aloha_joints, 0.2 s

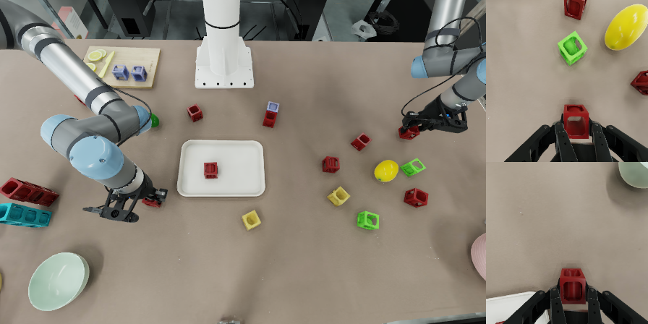R joints 47 -49 68 -75 120 66, 624 -242 33, 1 -1 -100, -22 -98 0, 45. L joints -61 -78 -88 -132 -128 -27, 396 729 45, 0 1 -100, -23 -97 -1, 45. Camera 804 10 700, -41 7 -91, 5 100 5
[-1.064, -1.362, -1.534, -2.309, -2.235, -0.465, 0.52, 0.821, -0.852, 1.190, -1.304, 2.097, 1.144, 0.52]

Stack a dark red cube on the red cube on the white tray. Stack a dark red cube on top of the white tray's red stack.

[-1.104, -1.342, -1.599, -2.239, -2.254, -0.418, 0.06, 0.832, -0.854, 1.216, -1.335, 2.104, 1.135, 0.06]
